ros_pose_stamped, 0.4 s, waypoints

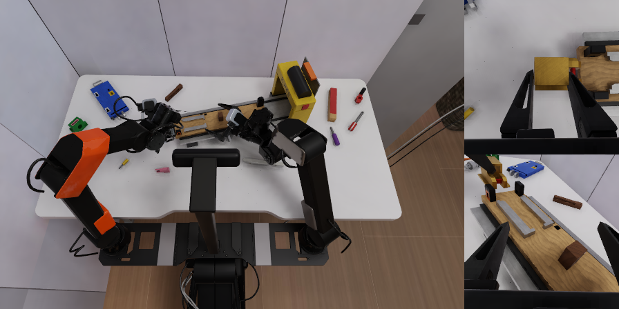R 375 4 99, 47 88 -9, 87 -44 23, 97. L 336 188 96, 67 14 -73, 22 -98 1, 35. Camera -178 -37 896, 46 -2 -89, -1 -100 2
right_pose: {position: {x: 0.3748, y: 0.0039, z: 0.0986}, orientation: {x: -0.586, y: -0.449, z: -0.615, w: 0.278}}
right_gripper: {position: 0.0968}
left_pose: {position: {x: 0.3362, y: 0.1875, z: 0.0956}, orientation: {x: -0.924, y: -0.106, z: -0.366, w: 0.035}}
left_gripper: {position: 0.0348}

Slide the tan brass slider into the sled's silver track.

left_pose: {position: {x: 0.3386, y: 0.1859, z: 0.0940}, orientation: {x: -0.921, y: -0.110, z: -0.371, w: 0.035}}
left_gripper: {position: 0.0000}
